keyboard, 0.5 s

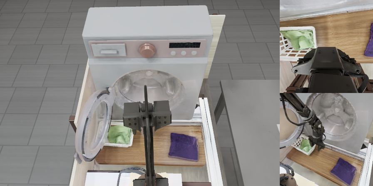R -27 831 441, -14 99 4, 98 15 -14, 39. Camera 927, -3 80 60, 100 4 0

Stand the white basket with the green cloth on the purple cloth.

> a19 f3 w2 k1 q1 j2 x1
